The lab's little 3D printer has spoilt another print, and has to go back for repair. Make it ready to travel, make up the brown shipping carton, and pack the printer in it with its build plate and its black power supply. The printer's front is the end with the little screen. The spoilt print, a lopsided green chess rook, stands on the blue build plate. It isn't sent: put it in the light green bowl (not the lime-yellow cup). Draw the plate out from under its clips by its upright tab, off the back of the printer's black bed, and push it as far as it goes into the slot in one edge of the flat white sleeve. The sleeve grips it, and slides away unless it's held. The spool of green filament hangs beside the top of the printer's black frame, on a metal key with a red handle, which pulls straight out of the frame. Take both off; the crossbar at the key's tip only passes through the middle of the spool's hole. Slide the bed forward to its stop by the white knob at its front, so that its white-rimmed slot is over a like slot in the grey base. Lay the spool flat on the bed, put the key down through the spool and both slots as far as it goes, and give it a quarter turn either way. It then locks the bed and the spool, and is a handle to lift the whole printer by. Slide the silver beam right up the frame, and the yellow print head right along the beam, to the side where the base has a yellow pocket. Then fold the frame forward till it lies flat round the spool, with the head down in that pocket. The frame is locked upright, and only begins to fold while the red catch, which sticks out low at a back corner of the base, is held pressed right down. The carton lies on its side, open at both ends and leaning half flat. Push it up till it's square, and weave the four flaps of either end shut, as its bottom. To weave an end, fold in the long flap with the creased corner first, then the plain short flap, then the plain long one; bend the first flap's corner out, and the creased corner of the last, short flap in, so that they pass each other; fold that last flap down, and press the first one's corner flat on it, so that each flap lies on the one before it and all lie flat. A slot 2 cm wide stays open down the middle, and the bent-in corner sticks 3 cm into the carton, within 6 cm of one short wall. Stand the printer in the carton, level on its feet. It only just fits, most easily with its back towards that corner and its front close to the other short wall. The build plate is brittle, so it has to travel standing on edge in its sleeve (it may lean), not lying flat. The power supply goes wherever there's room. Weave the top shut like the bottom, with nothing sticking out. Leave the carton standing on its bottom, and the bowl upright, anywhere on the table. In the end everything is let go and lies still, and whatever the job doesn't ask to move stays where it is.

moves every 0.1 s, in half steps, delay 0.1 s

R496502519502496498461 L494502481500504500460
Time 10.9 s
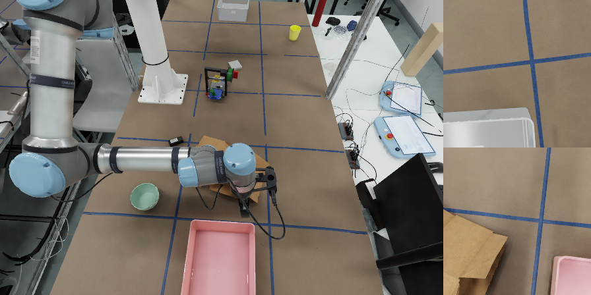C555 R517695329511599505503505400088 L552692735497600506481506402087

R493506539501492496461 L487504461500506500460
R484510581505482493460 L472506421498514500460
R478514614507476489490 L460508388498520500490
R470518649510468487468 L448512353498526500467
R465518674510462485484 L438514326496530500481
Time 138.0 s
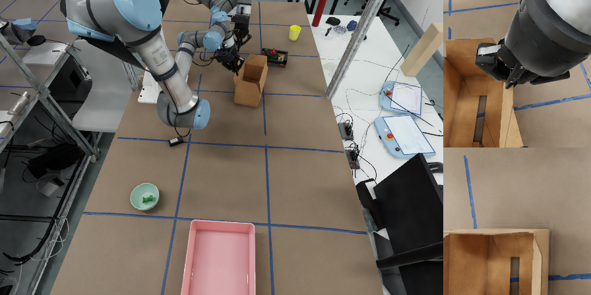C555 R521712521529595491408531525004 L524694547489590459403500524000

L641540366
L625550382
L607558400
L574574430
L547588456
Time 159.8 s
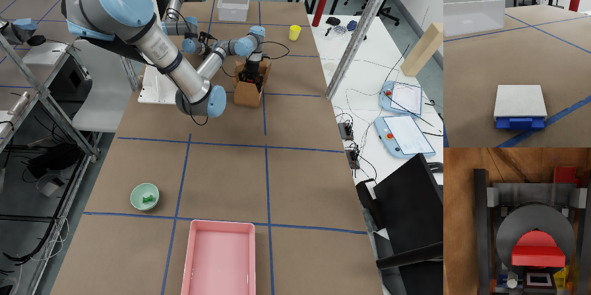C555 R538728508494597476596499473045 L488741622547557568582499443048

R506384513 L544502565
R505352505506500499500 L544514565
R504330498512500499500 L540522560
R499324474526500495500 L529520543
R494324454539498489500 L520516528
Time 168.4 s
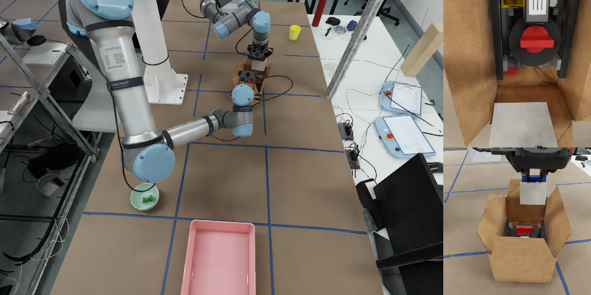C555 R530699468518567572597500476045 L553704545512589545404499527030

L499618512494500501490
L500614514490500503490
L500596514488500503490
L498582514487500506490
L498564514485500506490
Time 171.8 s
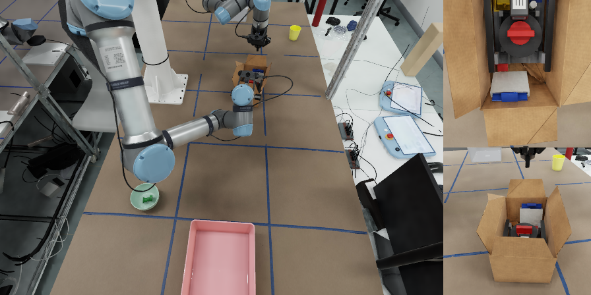C555 R530699468518567572597500476045 L549695557506597524404499527000

L461562622471500508500
L465564595473500507500
L471562572474500505500
L475560539476500505500
L478558515476500505500
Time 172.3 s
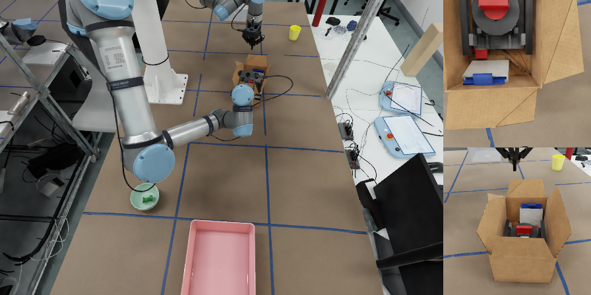C555 R530699468518567572597500476045 L543704572503599510404500528000

L482548488480500504500
L486540467482500504500
L487522457488500503500
L488504453492500503500
L488490451
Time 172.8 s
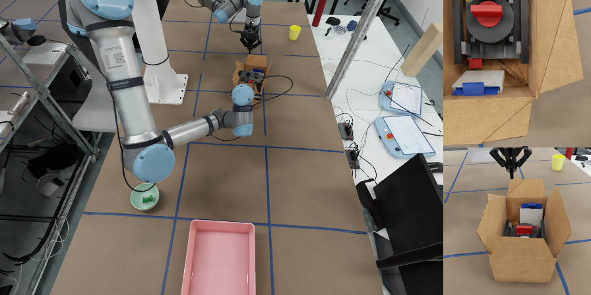C555 R530699468518567572597500476045 L541710569501600501404501527000

L487478447
L489480447
L491482445
L499492446
L507500445
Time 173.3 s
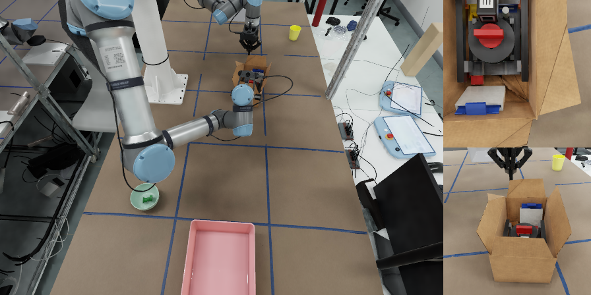C555 R530699468518567572597500476045 L540707562500600500404500528000

L516510452
L521518457
L518516468
L513512478
L492502487
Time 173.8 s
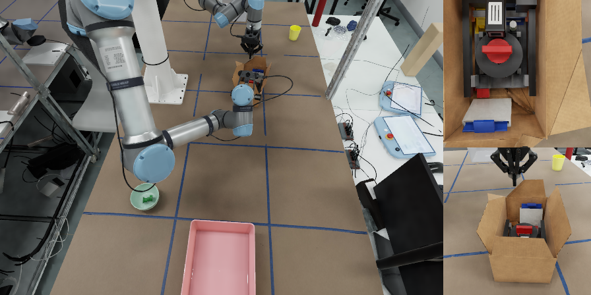C555 R530699468518567572597500476045 L542709555500600500404500527000

L471494491
L441488497
L417484500
L406492505
L400498506
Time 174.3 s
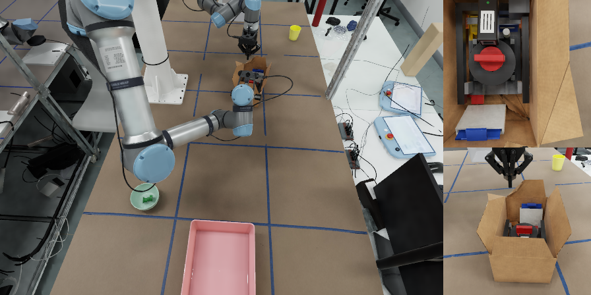C555 R530699468518567572597500476045 L536708554500600499404500528000

L416508504
L434518500
L451528498
L463534496
L473538493
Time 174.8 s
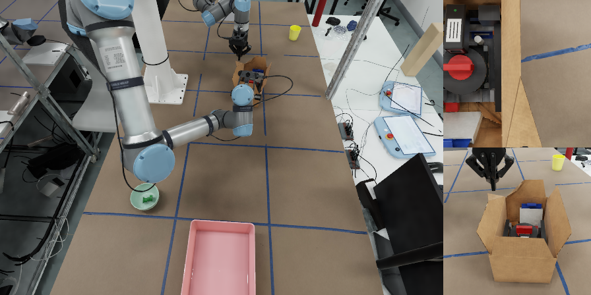C555 R530699468518567572597500476045 L524710554500600500404500528000

L479538491
L487532494
L492522497
L496512500
L496506502
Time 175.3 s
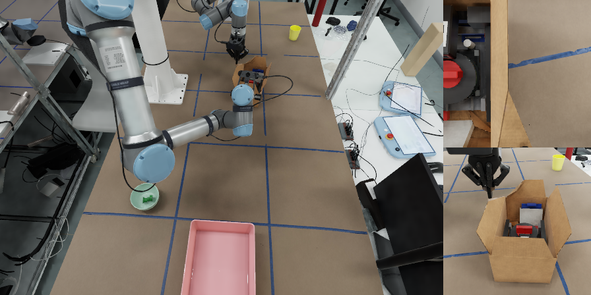C555 R530699468518567572597500476045 L522715552500600499404500528000

L499504504
L499502504
L499502504
hold
hold
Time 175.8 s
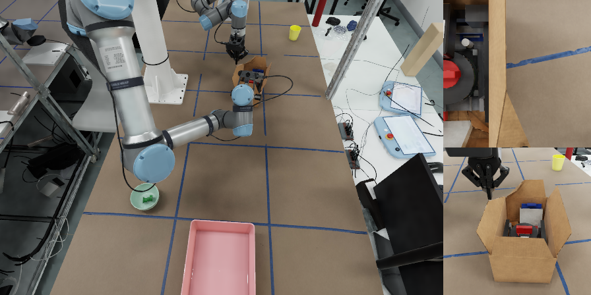C555 R530699468518567572597500476045 L521715552500600500404500528000

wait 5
L497484488
L491468475
L471456443
L453448415
L446462402
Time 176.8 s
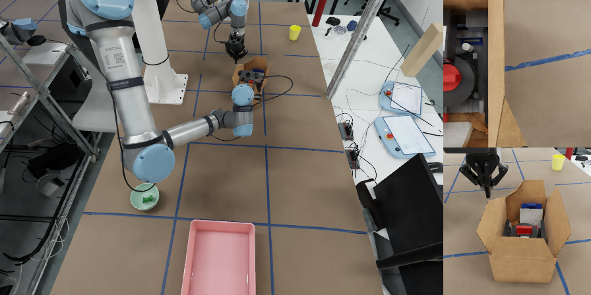C555 R530699468518567572597500476045 L519712549500600500404500527000

L443476396
L454494403
L467508409
L493514422
L514516434
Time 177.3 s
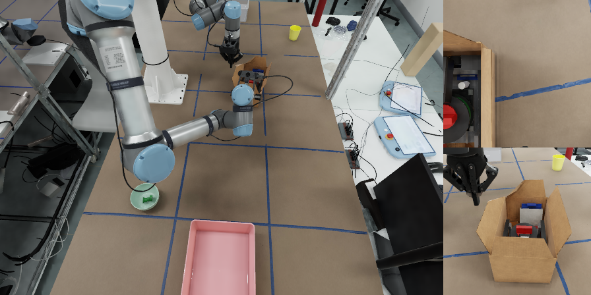C555 R530699468518567572597500476045 L512710535500600500404500528000

L534506447
L545496460
L562486466
L575480471
L585490471
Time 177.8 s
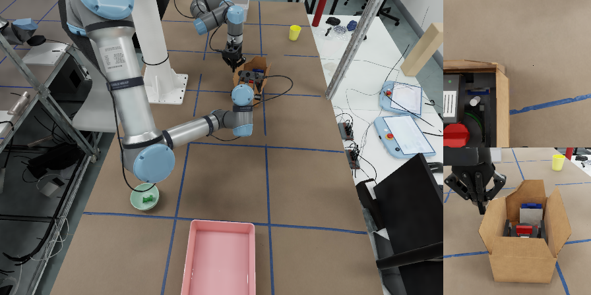C555 R530699468518567572597500476045 L518710528500600500404500528000

L591502471
L587524473
L582542476
L564554480
L549560486
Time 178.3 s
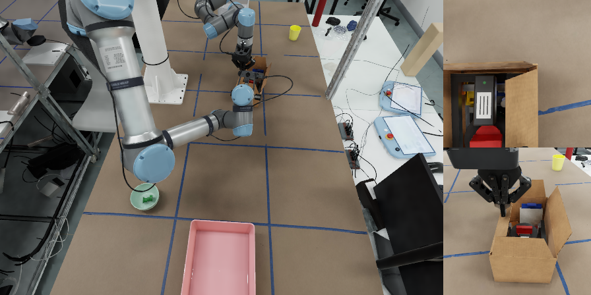C555 R530699468518567572597500476045 L529712524500600500404500528000

L531546490
L519532494
L510498487
L504470479
L499434458
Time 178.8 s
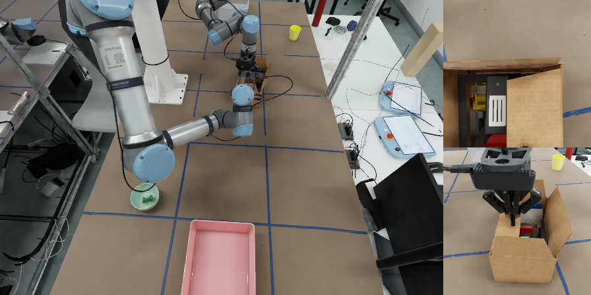C555 R530699468518567572597500476045 L534718523500600500404500528000

L495404442
L490388417
L486380399
L481390377
L477406364
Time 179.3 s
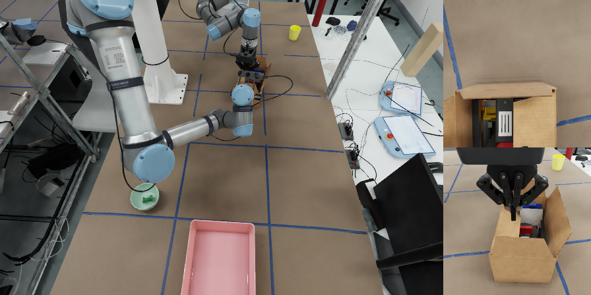C555 R530699468518567572597500476045 L533703512500600500404501528000

L477440360
L475472362
L483508391
L488536417
L495554456
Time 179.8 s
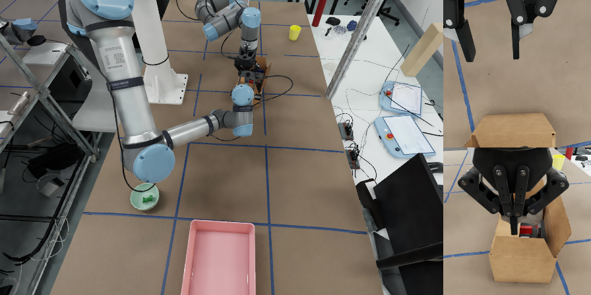C555 R530699468518567572597500476045 L529698493500600500404500527000

L503562488
L508560513
L510556531
L514544549
L515528559
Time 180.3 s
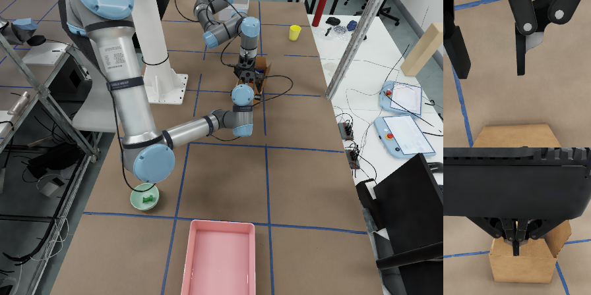C555 R530699468518567572597500476045 L530707493500600500404500528000

L518520568
L524518580
L522532582
L520548580
L516556565
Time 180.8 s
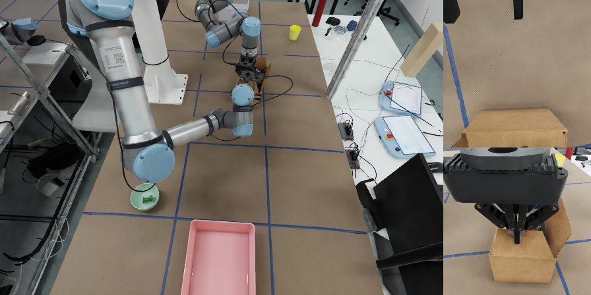C555 R530699468518567572597500476045 L533711504500600500404500528000

L512562549
L510548531
L506532519
L518504512
L529478510
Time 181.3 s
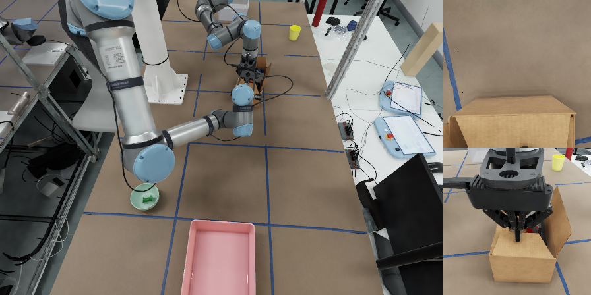C555 R530699468518567572597500476045 L534717509501600500404501528000

L558444509
L582416510
L606400507
L624394509
L640412509
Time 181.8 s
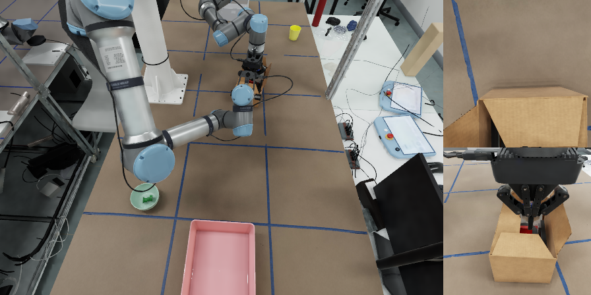C555 R530699468518567572597500476045 L545708511500600500404500528000

L650432508
L638474507
L624512507
L582544510
L544568513
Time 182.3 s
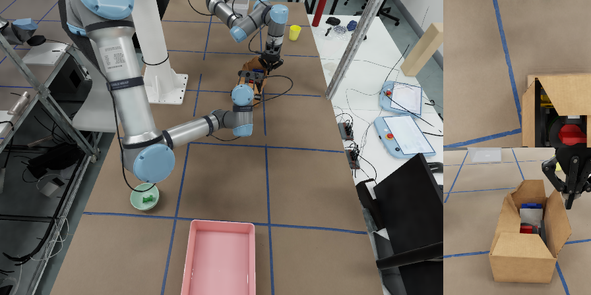C555 R530699468518567572597500476045 L564703512500600500404500528000

L506556515
L480538515
L452520520
L434500522
L421500526
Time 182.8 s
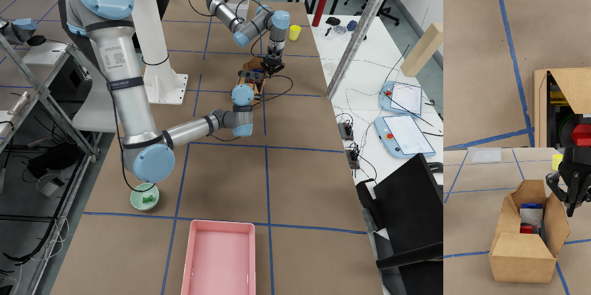C555 R530699468518567572597500476045 L563709514500600500404500528000

L411506529
L413526527
L416544524
L434556520
L449564514
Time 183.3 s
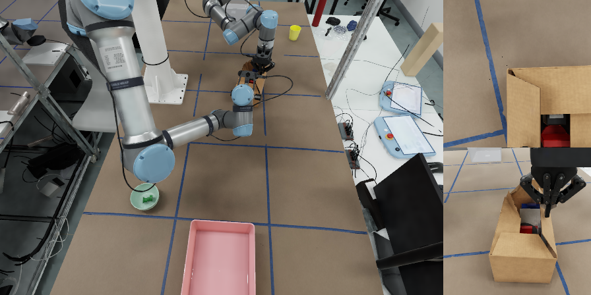C555 R530699468518567572597500476045 L551712518500600500404500528000

L467550510
L480536504
L488522503
L494512501
L496508500
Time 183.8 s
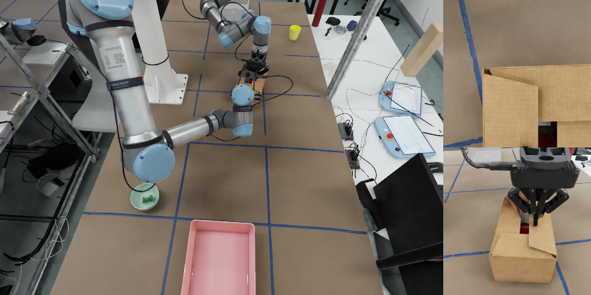C555 R530699468518567572597500476045 L547718519500600500404500528000

L498504500
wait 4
L506486515
L510472529
L519444558
L530418579
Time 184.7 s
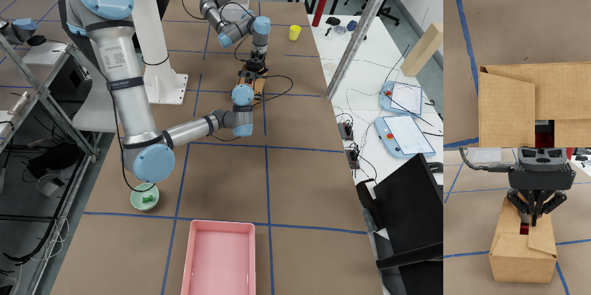C555 R530699468518567572597500476045 L547717521500600500404500528000

L534402601
L538394614
L542394626
L543394634
L543402640
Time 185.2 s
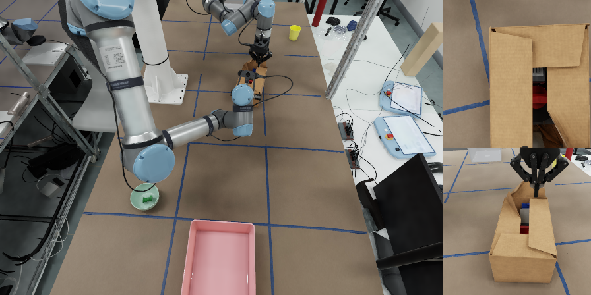C555 R530699468518567572597500476045 L552703537500600500404500528000

L544408646
L544426646
L544442646
L537476624
L532506601
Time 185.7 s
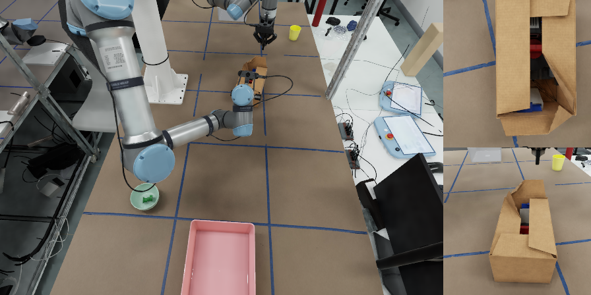C555 R530699468518567572597500476045 L559692559500600500404500528000

L520536562
L511556527
L504564500
L498570480
L492568467
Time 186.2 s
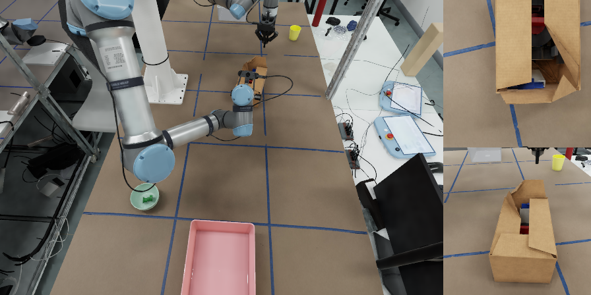C555 R530699468518567572597500476045 L561699565500600500404500528000

L491566461
L488554453
L489540447
L486522435
L483508428
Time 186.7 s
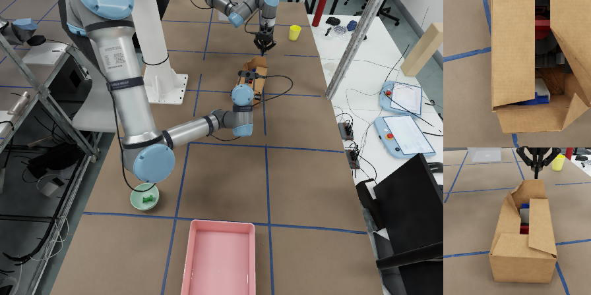C555 R530699468518567572597500476045 L559708560500600500404500527000

L482508418
L479512412
L481530414
L482546420
L488556435
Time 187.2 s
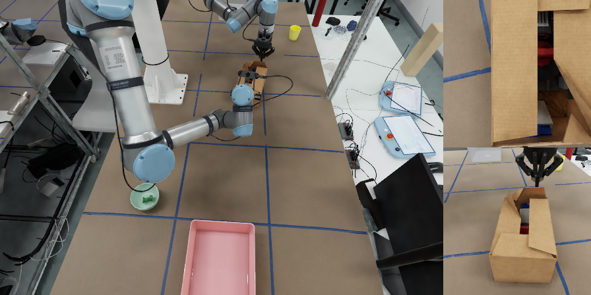C555 R530699468518567572597500476045 L556711548500600500404500527000

L492560451
L496546466
L497530478
L484498488
L471472495
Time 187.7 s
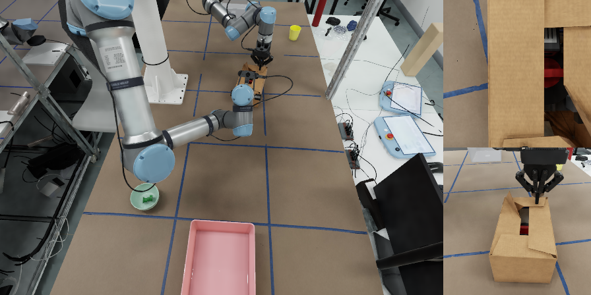C555 R530699468518567572597500476045 L555719543500600500404500527000

L442440501
L416416508
L393414513
L375418515
L381448515
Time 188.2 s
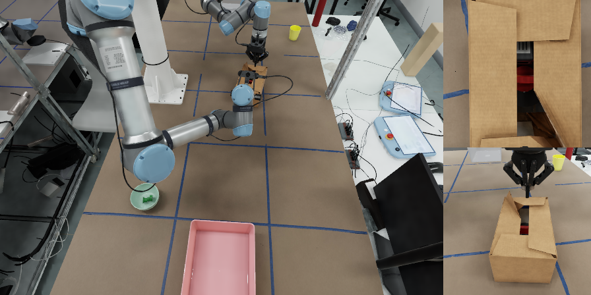C555 R530699468518567572597500476045 L544709543500600500404500528000

L393476515
L421510514
L447536511
L481542510
L507540509
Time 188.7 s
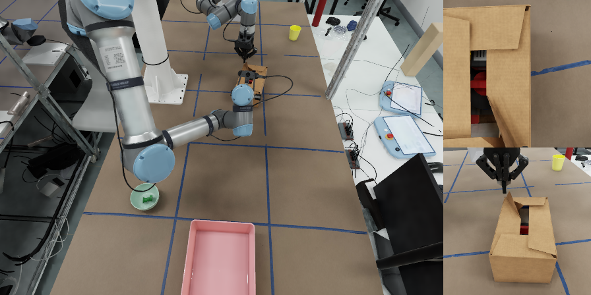C555 R530699468518567572597500476045 L531709545500600500404500528000

L529526509
L544516511
L552510512
L554510512
L551516508
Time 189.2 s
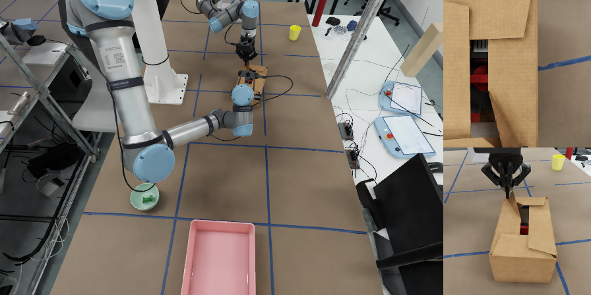C555 R530699468518567572597500476045 L536713547500600500404500528000

L547524506
L537532504
L529536503
L520528500
L514518498
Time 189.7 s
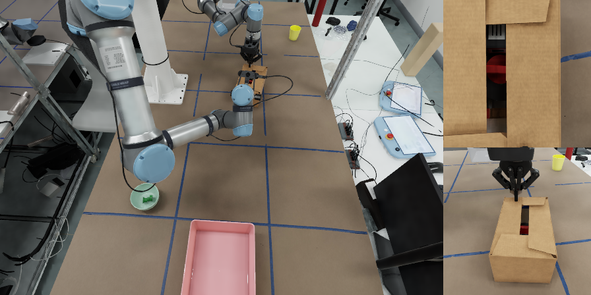C555 R530699468518567572597500476045 L541718548500600500404500528000

L508508499
L506502499
L504498500
L504498500
hold
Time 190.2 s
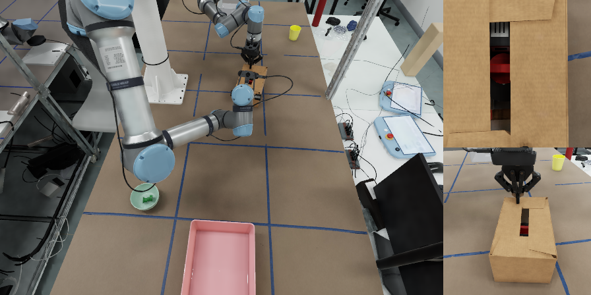C555 R530699468518567572597500476045 L542719548500600500404500528000

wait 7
L502478500
L502460500
L503428512500500500519
L504398520500500500519
L506378550500500500540
L508366580500500500540
L510368596498500500540
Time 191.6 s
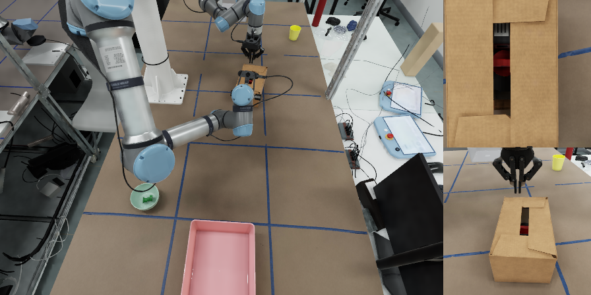C555 R530699468518567572597500476045 L543707552500600500404500528019

L509376606500500500540
L507398592498500500540
L505416576500500500540
L504442552498500500540
L502462532500500500532
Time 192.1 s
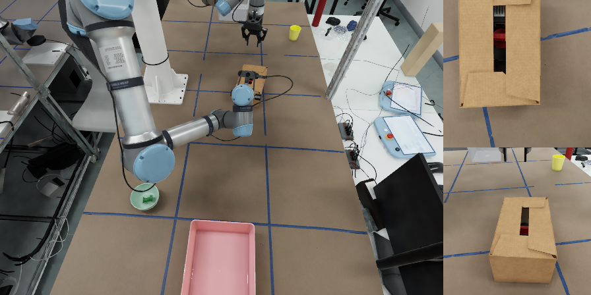C555 R530699468518567572597500476045 L544692566500600500404500528064

L502478518500500500523
L501486508500500500512
L500490504
L500492502
L500494500
